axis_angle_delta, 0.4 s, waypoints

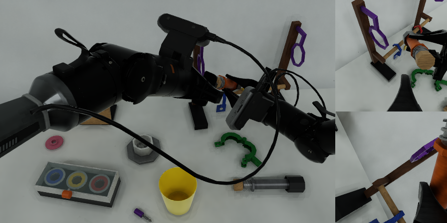R 500 -94 163, 81 58 -3, 37 -48 79, 22. L 411 -15 246, 63 -48 -61, -62 -78 -2, 50. Camera 10 33 579, 70 2 -71, -1 -100 -4

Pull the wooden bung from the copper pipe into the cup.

right position: 0.0 0.0 0.0; gripper: 0.0
left position: -0.1 -0.5 0.3; rotation: -0.86 -0.36 -0.36 0.6; gripper: 5.0
